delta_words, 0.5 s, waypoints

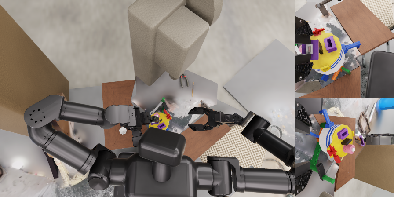R 242 1099 255, -85 51 12, 6 -14 99, 54. L 37 1065 236, 45 89 13, -88 46 -10, 18. Camera 1302, 1 95 32, 100 -1 0

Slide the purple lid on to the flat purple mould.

R right 31 down 22 near 11 tipnear 8 cw 5 tipright 3 open 1 L left 1 down 38 near 36 tipnear 25 ccw 16 tipleft 18 close 18
